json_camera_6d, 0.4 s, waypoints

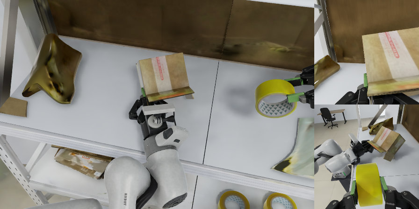R 320 -34 682, -90 15 40, 17 -73 66, 47. L -40 -39 880, -25 -82 52, 97 -18 17, 4. Camera 1143, 0 -67 -74
{"right": {"position": [0.320, -0.034, 0.682], "rotation": [-0.394, -0.665, -0.635, 0.167, -0.731, 0.662], "gripper": 0.047}, "left": {"position": [-0.040, -0.039, 0.880], "rotation": [0.045, -0.545, -0.837, 0.968, -0.183, 0.171], "gripper": 0.004}}

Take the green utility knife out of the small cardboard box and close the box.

{"right": {"position": [0.320, -0.033, 0.681], "rotation": [-0.394, -0.665, -0.635, 0.168, -0.731, 0.662], "gripper": 0.007}, "left": {"position": [-0.045, -0.023, 0.865], "rotation": [0.053, -0.525, -0.850, 0.968, -0.183, 0.173], "gripper": 0.000}}
